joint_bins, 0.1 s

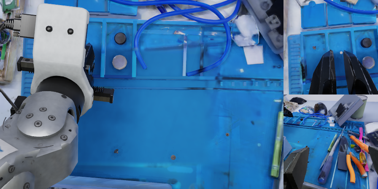R joints 43 -7 -21 -36 22 4 40, 168 -209 134, 92 27 -28, 26 -96 -4, 80. L joints -60 22 -35 40 -62 47 32, 413 90 31, 60 -3 -80, -9 -100 -3, 13. Camera 352 4 497, 1 2 -100, 3 -100 -2

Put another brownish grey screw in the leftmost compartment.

128 128 128 128 128 128 128 255 133 128 133 115 116 143 144 42
